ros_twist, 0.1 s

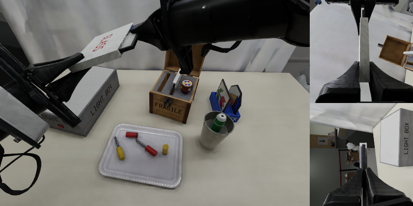R 291 4 385, 51 79 -34, -7 -35 -93, 5. L 237 108 350, 73 -65 20, -6 -35 -93, 12. Camera 20 -22 492, 68 0 -73, 2 -100 1

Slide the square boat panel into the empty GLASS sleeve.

right_twist: {linear: {x: 0.002, y: 0.022, z: -0.008}, angular: {x: 0.00, y: 0.00, z: 0.00}}
right_gripper: {position: 0.000}
left_twist: {linear: {x: 0.002, y: -0.004, z: -0.002}, angular: {x: 0.02, y: 0.00, z: -0.06}}
left_gripper: {position: 0.000}
